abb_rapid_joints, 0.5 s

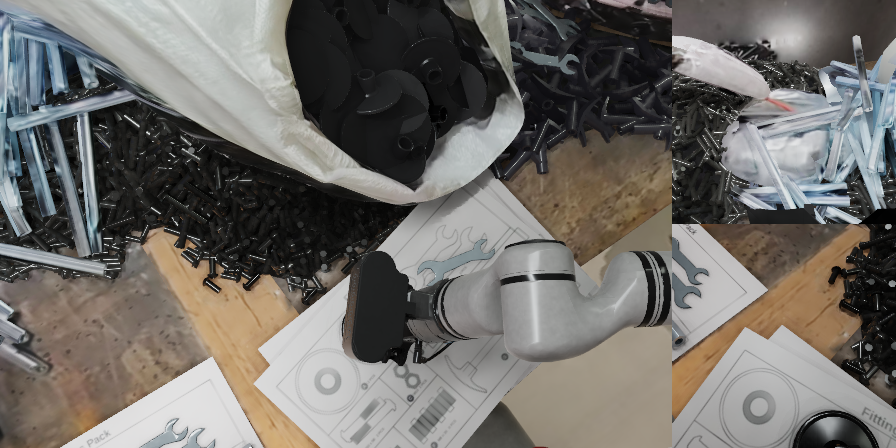R joints 15 108 -135 -105 -156 -72 189, 254 -84 45, 23 25 -94, 74 -67 0, 19. L joints -22 -117 51 74 134 59 -128, 529 317 183, 80 -23 -56, -28 -96 0, 62. Camera 176 28 931, 23 -16 -96, -57 -82 0
T_ROB_R: MoveAbsJ [15.2,107.9,-135.1,-104.7,-155.8,-72.0,189.1], vmax, fine, tool0;
T_ROB_R: g_MoveTo 19.3;
T_ROB_L: MoveAbsJ [-21.8,-116.8,50.8,73.7,134.1,58.7,-128.2], vmax, fine, tool0;
T_ROB_L: g_MoveTo 62.0;

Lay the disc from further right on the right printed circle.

T_ROB_R: MoveAbsJ [15.7,107.2,-136.1,-103.3,-155.3,-69.7,188.2], vmax, fine, tool0;
T_ROB_R: g_MoveTo 0.0;
